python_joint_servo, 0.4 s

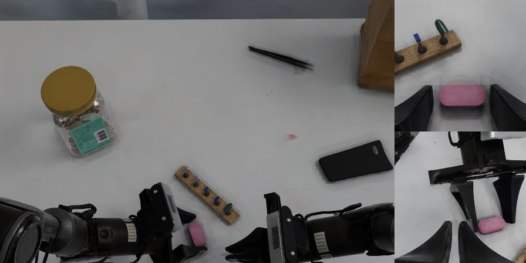R joints 11 111 -38 -79 -57 23, 210 17 81, -7 89 -45, 100 8 1, 6. L joints -7 112 -27 65 -43 -15, 259 89 16, 26 -70 -66, -93 -36 2, 53. Camera -15 21 881, 48 7 -87, 5 -100 -5
right.servo_j([0.187, 1.944, -0.671, -1.378, -0.999, 0.408])
right.gripper.move(0.006)
left.servo_j([-0.126, 1.947, -0.476, 1.135, -0.750, -0.267])
left.gripper.move(0.053)

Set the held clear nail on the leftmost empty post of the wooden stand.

right.gripper.move(0.004)
left.servo_j([-0.099, 1.792, -0.428, 1.331, -0.823, -0.371])
left.gripper.move(0.054)
